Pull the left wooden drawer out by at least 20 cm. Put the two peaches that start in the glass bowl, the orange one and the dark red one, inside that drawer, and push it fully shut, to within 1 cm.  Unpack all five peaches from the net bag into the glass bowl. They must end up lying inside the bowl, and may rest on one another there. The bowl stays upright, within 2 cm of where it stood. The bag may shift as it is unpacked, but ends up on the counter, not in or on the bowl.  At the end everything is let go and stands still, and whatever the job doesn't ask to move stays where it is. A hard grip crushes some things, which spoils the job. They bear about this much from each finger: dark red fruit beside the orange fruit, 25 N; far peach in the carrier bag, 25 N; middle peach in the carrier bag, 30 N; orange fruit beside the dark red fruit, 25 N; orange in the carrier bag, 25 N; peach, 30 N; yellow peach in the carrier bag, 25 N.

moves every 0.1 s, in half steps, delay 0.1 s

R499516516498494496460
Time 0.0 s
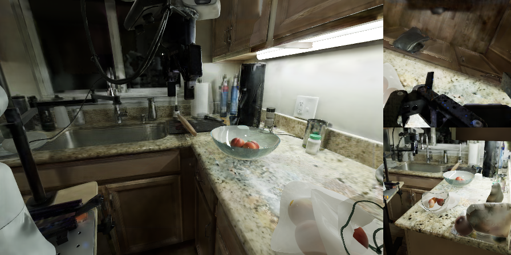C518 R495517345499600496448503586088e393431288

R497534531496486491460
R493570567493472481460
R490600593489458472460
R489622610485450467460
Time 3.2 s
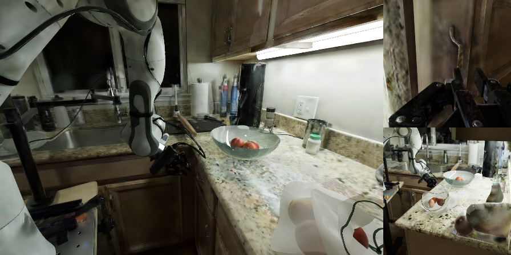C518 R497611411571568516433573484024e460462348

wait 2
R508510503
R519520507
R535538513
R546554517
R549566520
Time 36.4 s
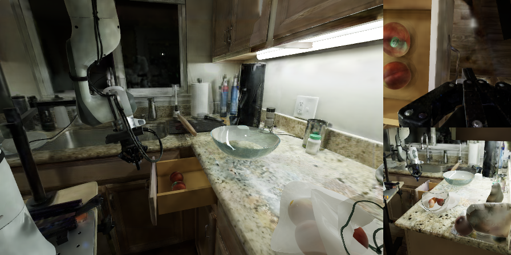C518 R441599398526596486406522474000e435442341

R466682497508502484500
R501666510506502487500
R524642518505502492500
R540588523504502493500
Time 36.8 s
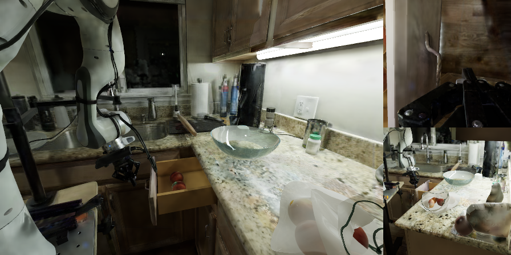C518 R437620396537592490409534475000e435455356

R549542527504500493500
R544508524504500493500
R538490519506498494500
R532484513503498495500
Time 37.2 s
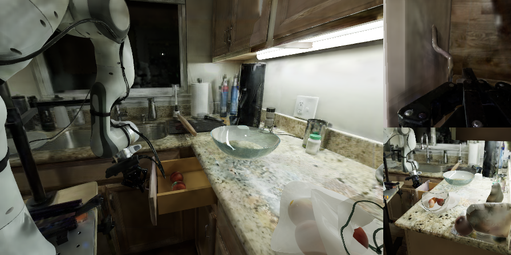C518 R445628399540591491410537476000e437463363

R531482508503498495500
R554482513504498490500
R576482518503498488500
R610482525505498482500
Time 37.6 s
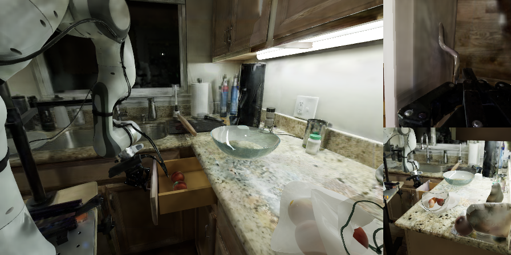C518 R448628400542590492411539476000e437463363

R633482530506498480500
R647484534505498477500
R653484536506498475500
R654484537506498475500
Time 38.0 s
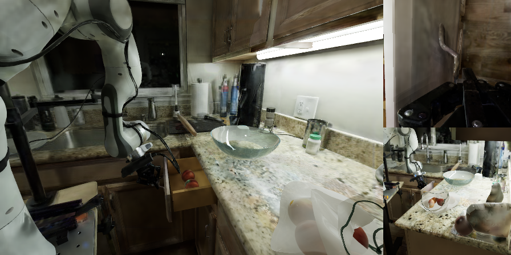C518 R463627404549587494415546476000e439465363

R652486538506498475500
R650486537505498477500
R647488537505498477500
R643488537504498479500
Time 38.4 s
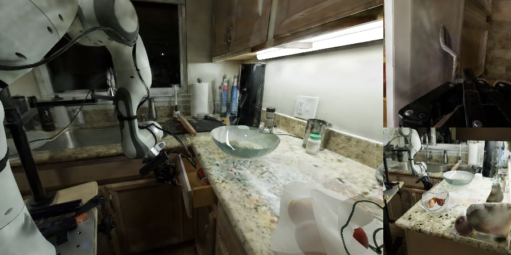C518 R483627408558582497420555476000e443468364

R641488536506498480500
R623488531502498485500
R606488527502498489500
R574488521502498494500
